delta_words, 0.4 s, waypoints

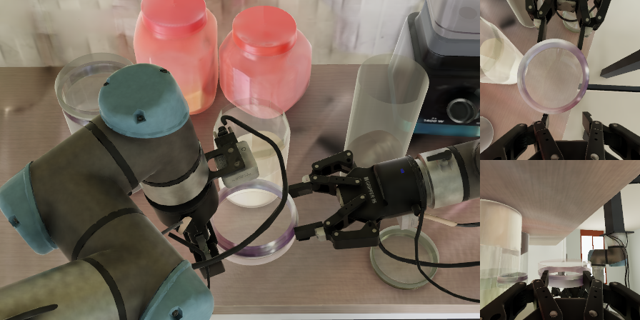R 69 729 470, -97 17 -16, 16 0 -99, 61. L -49 738 420, 14 99 5, 32 0 -95, 59. Camera 861, -1 79 61, 100 1 0

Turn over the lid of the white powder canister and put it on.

R left 1 up 10 away 1 tipnear 2 tipleft 10 close 1 L right 4 up 15 tipright 1 open 1
